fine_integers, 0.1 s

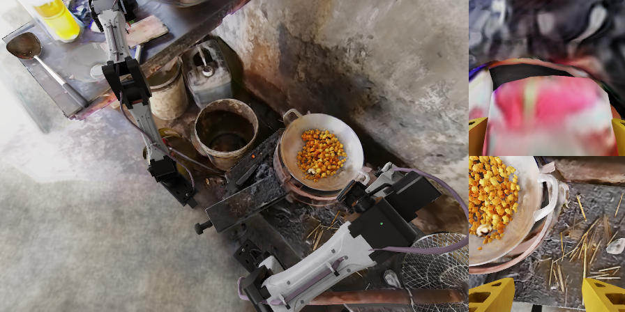R 272 -270 311, 49 0 -87, 3 -100 1, 48. L 268 777 244, 18 74 -65, 97 -23 0, 82. Camera -30 -124 907, 27 25 -93, 68 -73 0
27175,-27029,31088,30325,533,7984,4823,26750,77741,24418,-19320,-15211,-8881,8249

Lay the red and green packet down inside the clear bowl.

27178,-27022,31108,30318,537,8003,4860,26452,77348,24254,-19510,-15319,-8662,8240
